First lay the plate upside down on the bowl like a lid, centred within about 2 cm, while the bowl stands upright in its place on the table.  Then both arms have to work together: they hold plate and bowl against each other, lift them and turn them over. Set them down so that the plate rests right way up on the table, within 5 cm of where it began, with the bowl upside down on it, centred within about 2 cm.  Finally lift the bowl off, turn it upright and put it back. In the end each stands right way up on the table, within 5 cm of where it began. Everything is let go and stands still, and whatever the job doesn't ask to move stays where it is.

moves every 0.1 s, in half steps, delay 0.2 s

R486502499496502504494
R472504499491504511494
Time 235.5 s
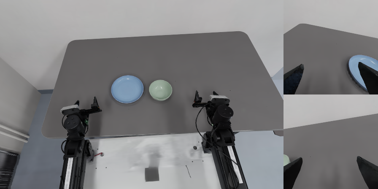C561 R577676348495523597599516501091 L426674340498522598597477507090

R462502500486510518491
R458500500484516522494
R448498499483520528491
R442496500481522532494
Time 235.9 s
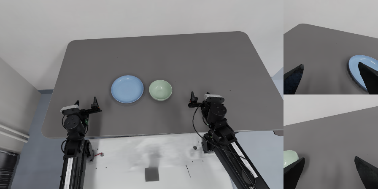C561 R569678348493530595598521501082 L426674340498522598597477507090

R466494502490518523500
R466498502488518523493
R448502501485518526494
R454502501486514524500
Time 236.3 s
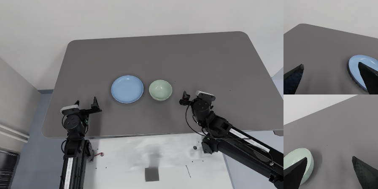C561 R559678347495540591594534490074 L426674340498522598597477507090

R456504501484516524494
R446504500483518526494
R452504499484514522500
R452508499484516522493
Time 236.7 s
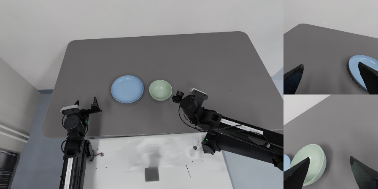C561 R548679347495549587587545479066 L426674340498522598597477507090

R441508498482516524494
R447508497484512520500
R447512497484512520493
R439516498482512520493
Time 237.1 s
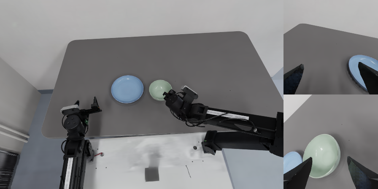C561 R536680347494558581578554468058 L426674340498522598597477507090

R445514498484510518500
R445518498484512518493
R439522498482512520493
R433526497482512520500
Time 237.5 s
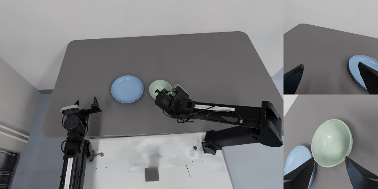C561 R525683347491565575569559458051 L426674340498522598597477507090

R433526497482512520493
R433530497482512520493
R434530499482512520500
R432530499482510520493
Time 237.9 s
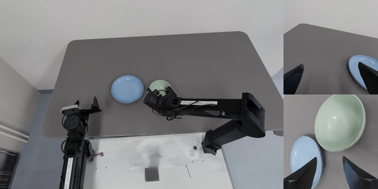C561 R512687346486572568557562447041 L426674340498522598597477507090

R436528499484510520493
R443526498486510518500
R458522498489508511500
R468518499491506509493
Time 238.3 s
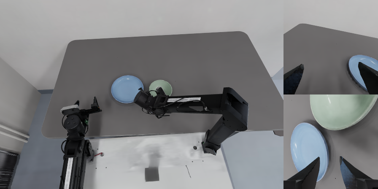C561 R499692346480576561546563437033 L426674340498522598597477507090

R474516501491506507493
R478514500492504505500
R484514500494504503500
R488512499496504502500
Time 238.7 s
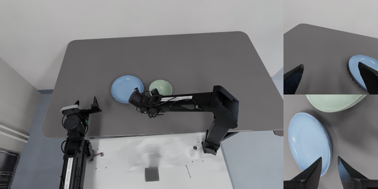C561 R492695346476578558539562432026 L426674340498522598597477507090

R488512501496504502500
R488512501
R488512501496502500500
R492510501496502500500
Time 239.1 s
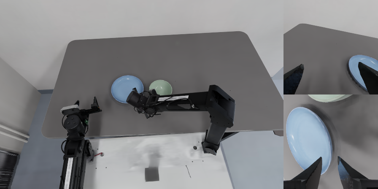C561 R488696346474579556536562430026 L426674340498522598597477507090

R498508500
R502508502
R504506502
R504506502
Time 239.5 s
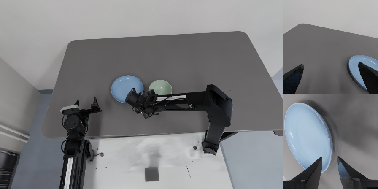C561 R487697345473579555535561429026 L426674340498522598597477507090

R504506502
R504506502
R504504502
R504502502
hold
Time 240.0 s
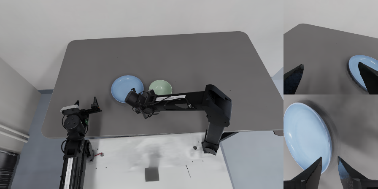C561 R487697345474580555535560428026 L426674340498522598597477507090

hold
R495512509
R485524514
R480532520
R478528522
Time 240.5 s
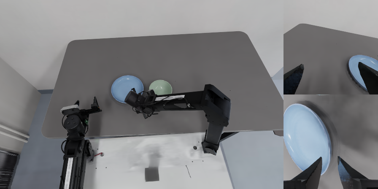C561 R487699346475580555535560428026 L426674340498522598597477507090

R482520518
R485516514
R487516511
R489516511
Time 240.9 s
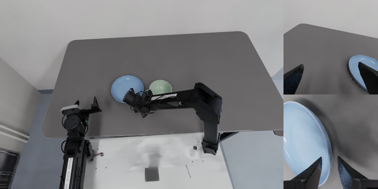C561 R484704350476580555534560428026 L426674340498522598597477507090

R489512509
R489510507
R490508505
R492510505500498502490
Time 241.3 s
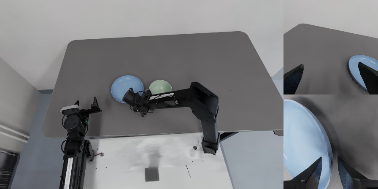C561 R483707352476580555534560428026 L426674340498522598597477507090

R492512505498498500490
R494510503498498500479
R496506500498496500484
R498504498500496500494
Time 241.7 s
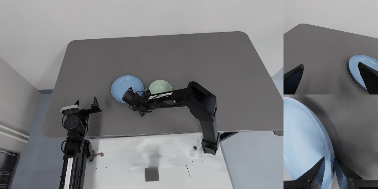C561 R482709353476579556533561428013 L426674340498522598597477507090

R499506494498496498493
R499506494498496498494
R501508494
R499506494
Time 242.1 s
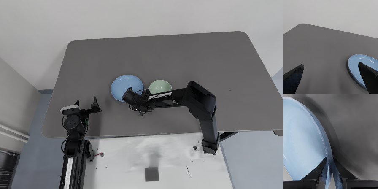C561 R482708354475579556533562428008 L426674340498522598597477507090

R499506494
R499506494
R499504494
R499504494
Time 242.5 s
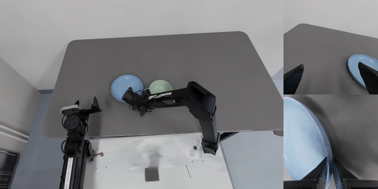C561 R482708354475579556534562429008 L426674340498522598597477507090

R499504494
R500504496
R500504496
R500502496
R500504496
R500504496
R500502496
R500502496
R500502496
R500490496 L502498502500504504500
R500478496 L504498504501506506500
R500460496 L509496505501510510500
R500448502 L509494505501512512500
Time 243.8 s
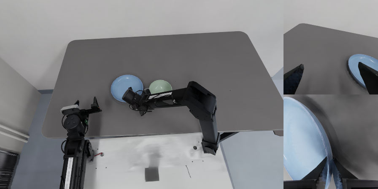C561 R482708354475579555534561428008 L426675340498522598597478507090

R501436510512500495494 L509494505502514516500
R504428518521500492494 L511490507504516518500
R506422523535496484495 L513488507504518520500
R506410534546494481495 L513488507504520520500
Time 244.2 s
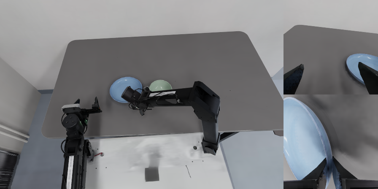C561 R482703350474583549540556427007 L428675341504522597599485500090

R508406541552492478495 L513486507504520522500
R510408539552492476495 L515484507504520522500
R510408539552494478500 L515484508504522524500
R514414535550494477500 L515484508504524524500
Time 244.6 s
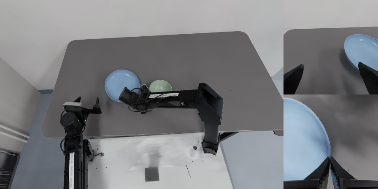C561 R482694350478578559557559443002 L429674342512523597599496488090

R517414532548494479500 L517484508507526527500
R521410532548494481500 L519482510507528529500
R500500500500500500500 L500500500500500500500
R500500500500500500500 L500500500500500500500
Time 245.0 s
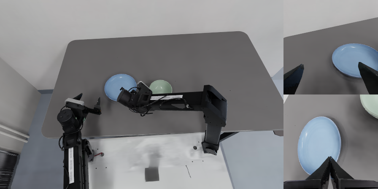C561 R483685351481568571572559463000 L432673343523524594596510474090

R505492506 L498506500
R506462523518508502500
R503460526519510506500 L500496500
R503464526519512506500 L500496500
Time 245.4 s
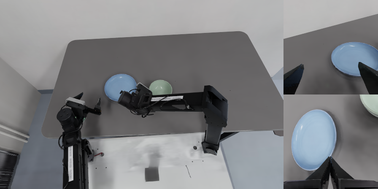C561 R483688348479572566576554465000 L432673344524525594595512473090

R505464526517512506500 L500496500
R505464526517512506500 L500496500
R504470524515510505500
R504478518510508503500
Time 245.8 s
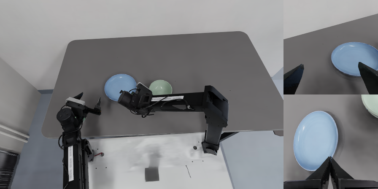C561 R483687349479570568576556466000 L432673344524525594595512472090

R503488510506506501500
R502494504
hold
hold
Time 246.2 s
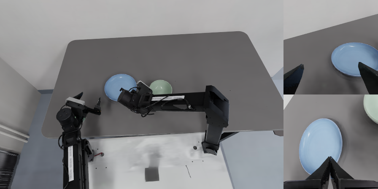C561 R483684351480567572574558466000 L432673344524524594595513472090

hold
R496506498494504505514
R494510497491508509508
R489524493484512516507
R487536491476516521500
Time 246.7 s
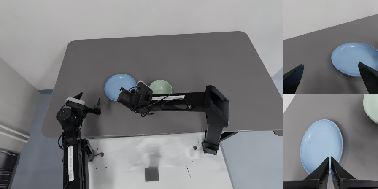C561 R483683352480566572571560464007 L432672344524524594595513472090

R483540490472518523507
R483538490472518525506
R489530491480512516500
R491526493483512514506
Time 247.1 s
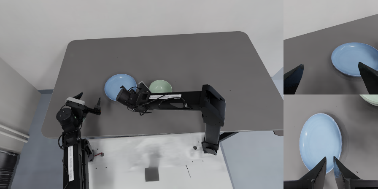C561 R480688350478572566558564450014 L432673344524524594595512472090

R489524493483510514505
R491526493483510512500
R491522495487508509500
R491522493487508509506
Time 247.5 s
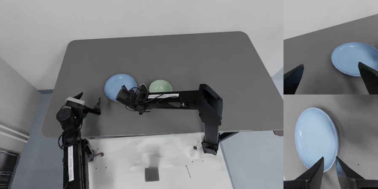C561 R479691350476576561548564439020 L432673344524525594595512472090

R491522493485508512506
R491522493485508512500
R493518495489506507500
R496514496492502503500
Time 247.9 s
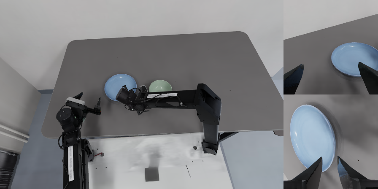C561 R477693349474578557540562433025 L432673344524525594595512472090

R498510496
R500510496
R500510496
R500510496
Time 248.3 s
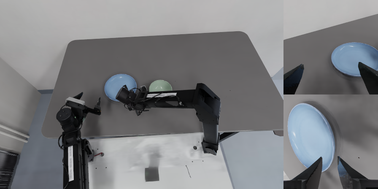C561 R477694349473579555536561430025 L432673344524525594595512472090

R502508498
R502504500
hold
hold
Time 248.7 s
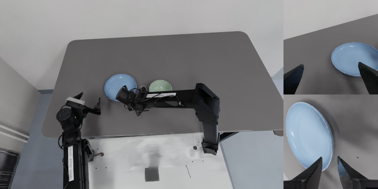C561 R476695348473580554537561429025 L432673344524525594595512472090

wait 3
R495516507
R490530515
R484538524
R483532526
R482524522
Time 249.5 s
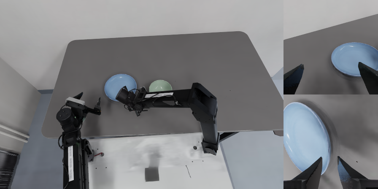C561 R476700350474581553537559428025 L432673344524525594595512472090

R486518518
R488514515
R490512515
R489510513
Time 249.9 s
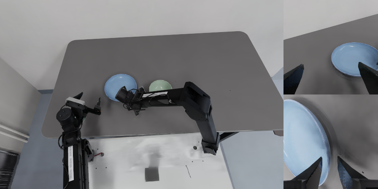C561 R474705353474581553537559428025 L432673344524525594595512472090

R491508511
R493506509
R493506509502498502490
R493510509502498500490
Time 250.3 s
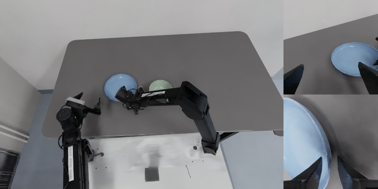C561 R473708355474580553537560428025 L432673344524525594595512472090

R495508507502498500494
R496504502502500500484
R500504502500500498485
R500502500500500498493
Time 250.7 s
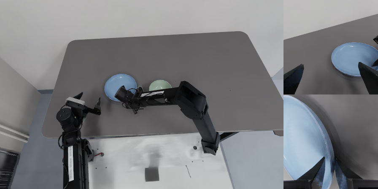C561 R472709357473580554536561429012 L432673344524525594595512472090

R502506498498498498494
R504508498498498498494
R504506498
R504508498
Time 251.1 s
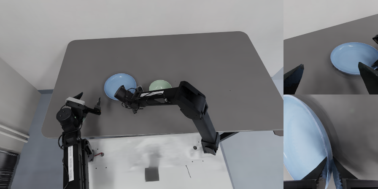C561 R471708357473579555536562430008 L432673344524525594595512472090

R504506498
R504506498
R504506498
R504504498
R504504498
